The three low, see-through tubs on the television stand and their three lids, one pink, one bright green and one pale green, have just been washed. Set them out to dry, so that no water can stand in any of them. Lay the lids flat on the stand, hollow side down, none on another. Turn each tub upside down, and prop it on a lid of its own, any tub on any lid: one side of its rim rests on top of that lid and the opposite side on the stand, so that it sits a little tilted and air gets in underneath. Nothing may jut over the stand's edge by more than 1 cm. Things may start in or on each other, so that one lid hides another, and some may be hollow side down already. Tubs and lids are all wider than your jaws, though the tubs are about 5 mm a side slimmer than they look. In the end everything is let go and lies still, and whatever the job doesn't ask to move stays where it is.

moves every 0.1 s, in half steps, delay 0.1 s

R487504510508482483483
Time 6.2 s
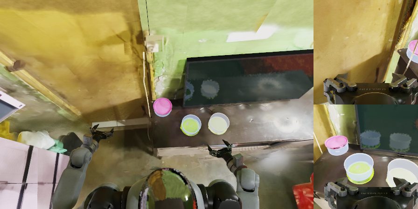C565 R587781318475560576596503529102e586737174 L416779346518559578597501477102e385728198

R474506520515466464483
R444516534522450451472
R421522547527442442481
R405526557528440440475
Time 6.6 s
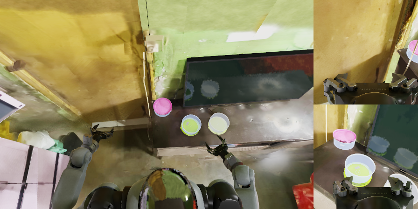C565 R581783324472557577580470551077e597735178 L416779346518559578597501477102e385728198

R397524562530440440484
R394524566532438439478e605514609
R392526567534438439485e596520629
R392530569536440439480
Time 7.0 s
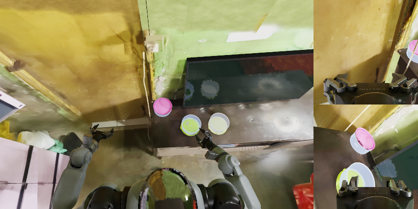C565 R562788338465554577528428563050e616738196 L416779346518559578597501477102e385728198

R390530569537442441486
R390528571539444440489
R393528573539444440494
R393530573541444440500
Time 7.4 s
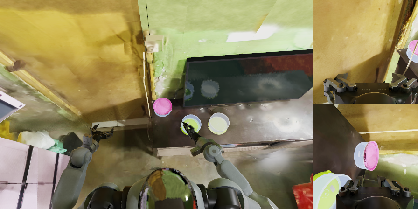C565 R540793352457550575467414538032e624746223 L416779346518559578597501477102e385728198

R397528574545446440500
R398530570545448442500
R398528570545448442500
R404528569547450443500
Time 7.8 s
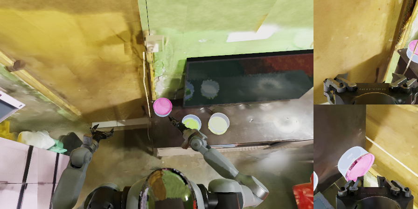C565 R519799367449546573425435489030e618754247 L416779346518559578597501477102e385728198

R408526569549450443500
R426528554542456450500
R441522544539464457500
R465518529532472466500
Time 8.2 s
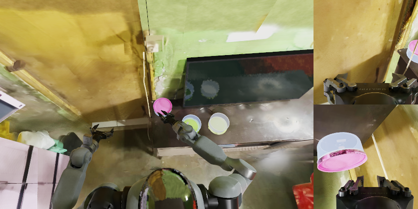C565 R502803380442543570419479446030e611756267 L416779346518559578597501477102e385728198

R476510515525476473500
R493506509512488484500
hold
hold
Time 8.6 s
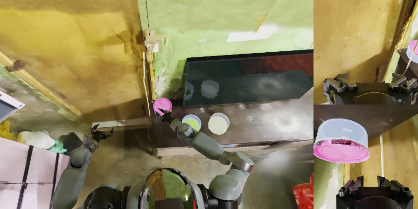C565 R498804383440542568425500434030e609754274 L416779346518559578597501477102e385728198

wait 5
R488528514
R476558529
R479564525
R490554519
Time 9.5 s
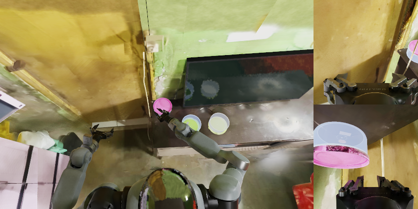C565 R494813386439542568426500433030e604756277 L416779346518559578597501477102e385728198

R497540510500502500494
R499532504500502500494
R500520498500500500482
R499510496500500500484
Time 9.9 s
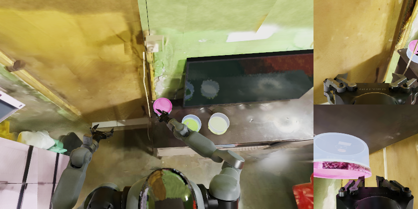C565 R494818388440542568425500434023e601758278 L416779346518559578597501477102e385728198

R500502498500500500480
R498500498500500500487
hold
hold
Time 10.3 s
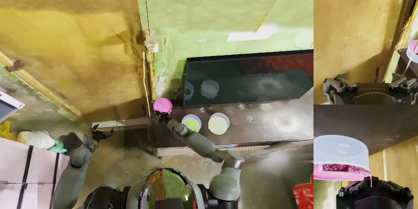C565 R494819388440542568425500434004e601758277 L416779346518559578597501477102e385728198

R500482498
R500466498
R501452504
R501448508
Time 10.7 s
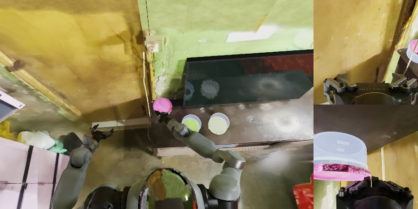C565 R493816387440543568425500434004e602757277 L416779346518559578597501477102e385728198

R501464508
R503484506
R504496503
R503496504
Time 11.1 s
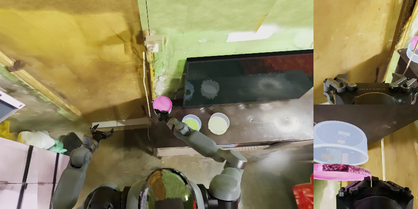C565 R493811387440542568425500434004e603756278 L416779346518559578597501477102e385728198

R503496504
R503496504
R503496504
R500496502
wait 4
R517468494488518518497
R535436487478536535497
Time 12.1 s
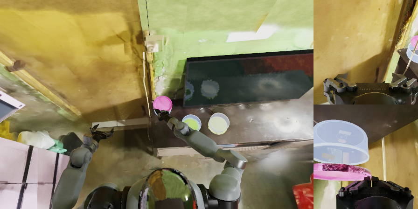C565 R494809388441542569423497436004e604757276 L416779346518559578597501477102e385728198

R563418470474546550497
R587414456470552560497
R609426453472554562497
R613430453476552562497
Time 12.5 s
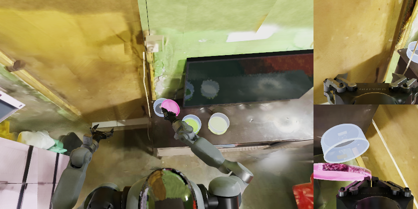C565 R510794383453537580415455471004e608760259 L416779346518559578597501477102e385728198

R619446452478550561497
R621448456482550563497
R627460457486548564497
R630466459488548564497
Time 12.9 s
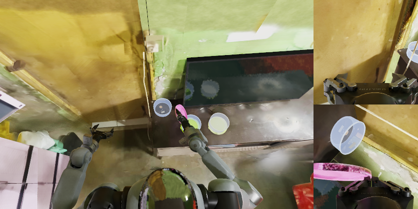C565 R535782374469531590443418509004e612759235 L416779346518559578597501477102e385728198

R636476460490546562497
R634476462494546563497
R641488465498546563497
R641492465500544563497
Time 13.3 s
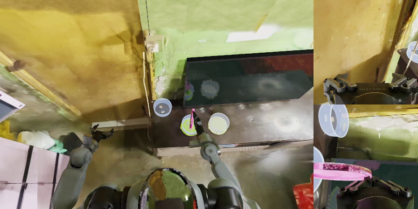C565 R562777367486526596495403525004e609755214 L416779346518559578597501477102e385728198

R643502467502542560497
R643502469506542560498
R647514471508542559498
R648516473510540557498
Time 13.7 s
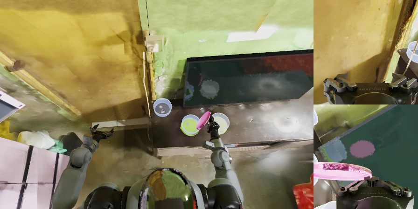C565 R590775361504520598546413516004e597755199 L416779346518559578597501477102e385728198

R646524473513538555498
R646526475515538552498
R644538479517538552498
R641538483521536550498e483520524
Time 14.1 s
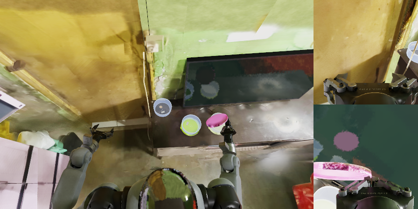C565 R618779357523516596579439491003e584760196 L416779346518559578597501477102e385728198

R641550483520534546498e502518530
R637554486519530540498
R636560488521528538498
R632566489523528537498
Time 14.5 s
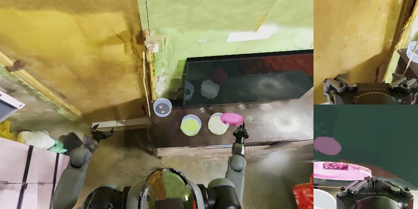C565 R646787354540510591589472464003e582764204 L416779346518559578597501477102e385728198

R630576491523528533498e521522564
R624582494520526528498e531516569
R617594497510522513498
R609598498506520503498
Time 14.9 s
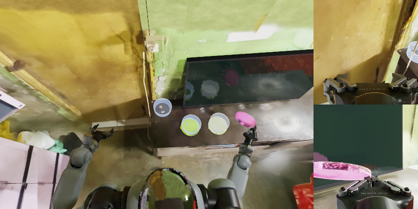C565 R672800353554505584584498446003e585769218 L416779346518559578597501477102e385728198

R593598500502516502498
R579594500498512502498
R552578499498506502498
R532566500
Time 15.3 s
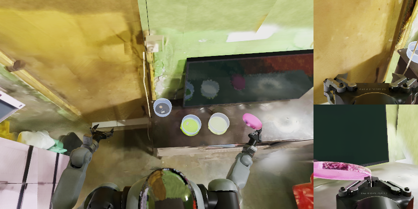C565 R690816354562503578578500438003e591771235 L416779346518559578597501477102e385728198

R516552500
R508538499
R504532499
R502530502
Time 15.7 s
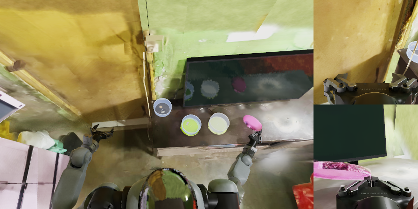C565 R694825354563504578578501437003e594770244 L416779346518559578597501477102e385728198

R502520500
R500510500
R498504500
R496504501
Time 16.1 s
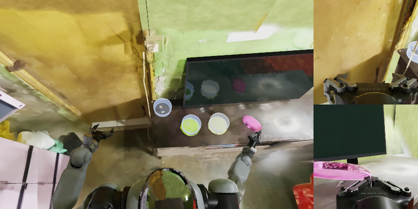C565 R694828354563504578578501437003e595769247 L416779346518559578597501477102e385728198

R496504501
R496504501
R498504500
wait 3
R498502498500500500514
R498502500500500500513
R500500500500500500510
hold
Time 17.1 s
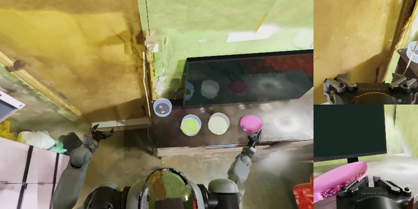C565 R694828354563504578578500437013e595769247 L416779346518559578597501477102e385728198

hold
hold
hold
R497510494487500510500
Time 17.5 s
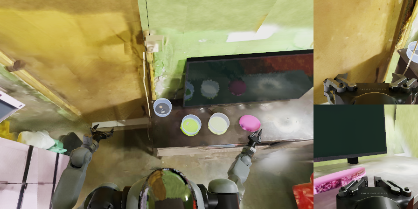C565 R694828354563504578578500437015e595769246 L416779346518559578597501477102e385728198

R492524489474500520500
R487514481476498517500
R487506478480498515500
R487496461489500508500
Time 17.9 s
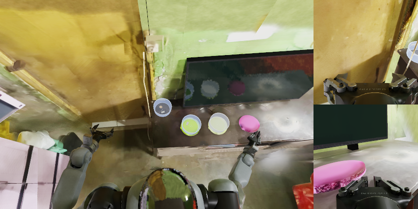C565 R692834351560525576578500438015e594770236 L416779346518559578597501477102e385728198

R486484451
R488468453
R495444462
R502450484
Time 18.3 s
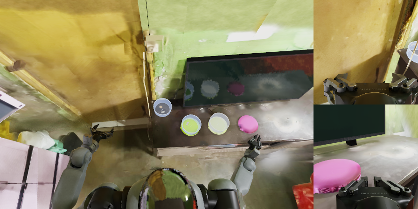C565 R689830342560529575578500438015e591769225 L416779346518559578597501477102e385728198

R501482496
hold
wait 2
R492492499486492484500
R482482502469482466500
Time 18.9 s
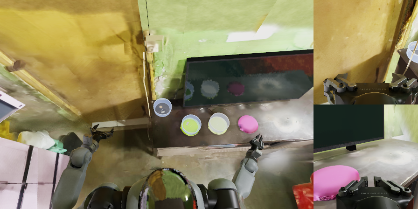C565 R689825341560528575579496438015e592768221 L416779346518559578597501477102e385728198

R463472511457470449507
R448468517452464440507
R436472519451462436508
R430474519451462436505
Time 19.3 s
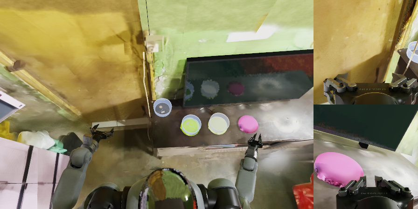C565 R682821343556531577578449464021e599761213 L416779346518559578597501477102e385728198

R426476520451462436505
R424474522453460436500
R422478522455458435505
R422480520455458433500
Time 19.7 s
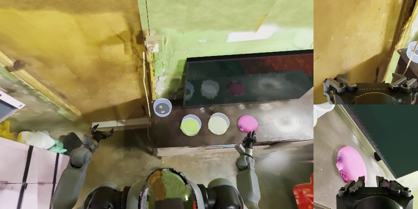C565 R669816346550533580546412508026e611751207 L416779346518559578597501477102e385728198

R422482520457458433500
R420480521459458433500
R422482518459458433500e563438532
R420484519459456433500e558440541
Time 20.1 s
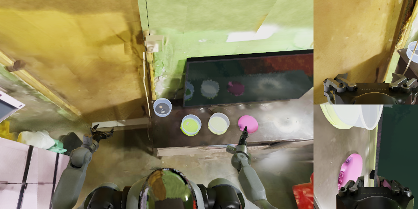C565 R655812350544535583490410543029e627737211 L416779346518559578597501477102e385728198

R425484516463456434500
R426482520465456432500
R430484517465456432500e537454554
R432484517467456432500e521474536
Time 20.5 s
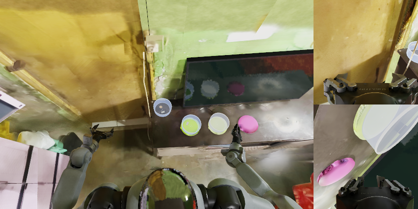C565 R641808353536538585435445553029e638724222 L416779346518559578597501477102e385728198

R447488513472462441500
R457490512477468451500
R475492507483474460500e508488515
R482496502486478470500e505490507
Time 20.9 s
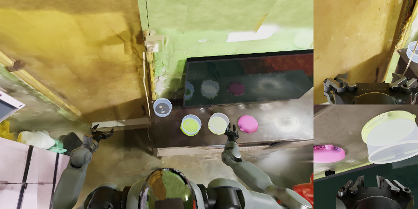C565 R631806356530541586408488538029e641720228 L416779346518559578597501477102e385728198

R494498501494490483500
hold
hold
hold
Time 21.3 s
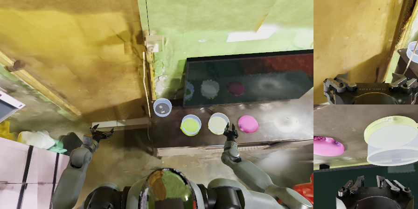C565 R629805356529541586405500532029e641720229 L416779346518559578597501477102e385728198

hold
R506526517
R513552537
R516556530
R513546519
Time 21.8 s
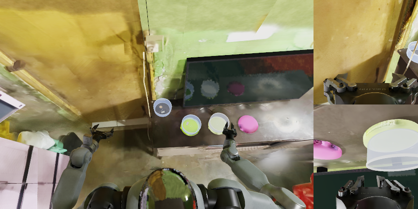C565 R630812360529542586405500532029e638726229 L416779346518559578597501477102e385728198

R507536507498500500495
R502530502498500500495
R502516500500500500482
R500506500500500500484
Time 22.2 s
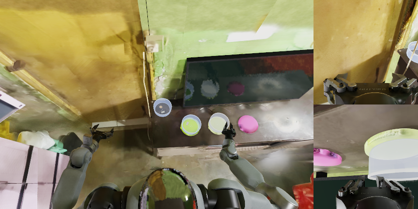C565 R632818362529542586405500532023e635732230 L416779346518559578597501477102e385728198

R500500500500500500480
R500500500500500500488
R500500500500500500491
R500500500500500500491
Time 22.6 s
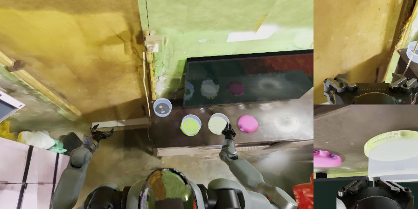C565 R632819362529542586405500532010e635732230 L416779346518559578597501477102e385728198

R500482500500500500491
R500464500
R501452504
R499452504
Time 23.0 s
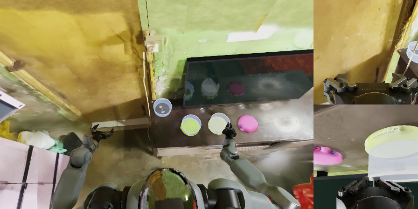C565 R632815362529543586405500532010e637730230 L416779346518559578597501477102e385728198

R498472502
R498488502
hold
hold
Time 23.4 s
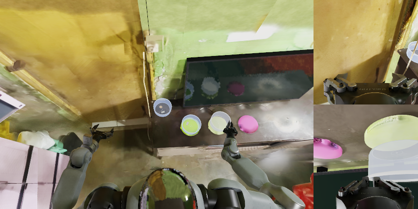C565 R632810362529542586405500532010e638727230 L416779346518559578597501477102e385728198

hold
R508492501511512521491
R516486502519524540491
R531490504528532557491
R541494507535536566491
R555502505535538568491e440574445
